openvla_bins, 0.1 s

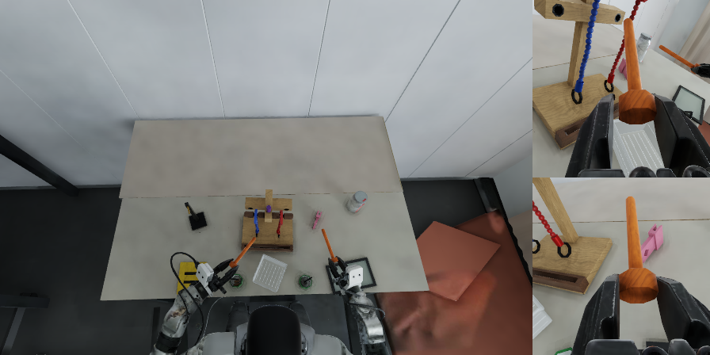R 227 280 950, -33 -66 67, 94 -18 28, 23. L -103 273 887, 74 -52 42, 66 49 -57, 23. Camera 1104, 1 -44 -90

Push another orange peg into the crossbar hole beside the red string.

128 128 128 128 128 128 32 141 123 127 122 133 128 34
